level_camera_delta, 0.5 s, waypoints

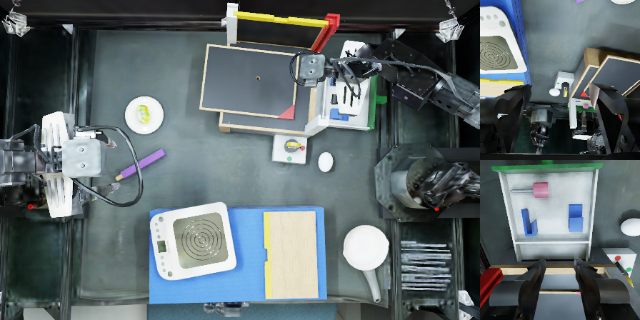R 244 723 216, -6 100 3, -12 2 -99, 36. L -210 554 33, 49 87 5, -12 1 99, 63. Camera 848, 2 100 8, 100 -2 0

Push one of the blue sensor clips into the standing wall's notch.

R519538474498498495499 L500500500500500500501
